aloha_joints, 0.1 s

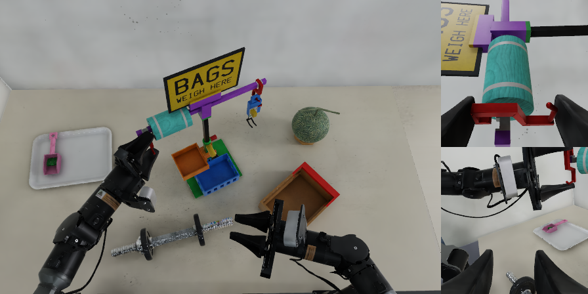R joints 24 48 -31 -82 -52 90, 148 -49 348, 28 96 -8, 92 -29 -26, 35. L joints -15 60 -40 52 -22 41, 323 140 373, 84 -54 -5, -4 4 -100, 67. Camera -2 -7 1046, 43 -1 -90, -2 -100 0
[-0.261, 1.039, -0.695, 0.913, -0.387, 0.712, 0.64, 0.421, 0.837, -0.533, -1.437, -0.915, 1.570, 0.33]

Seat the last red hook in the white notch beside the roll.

[-0.254, 1.038, -0.701, 0.920, -0.391, 0.710, 0.26, 0.421, 0.837, -0.533, -1.437, -0.915, 1.570, 0.34]
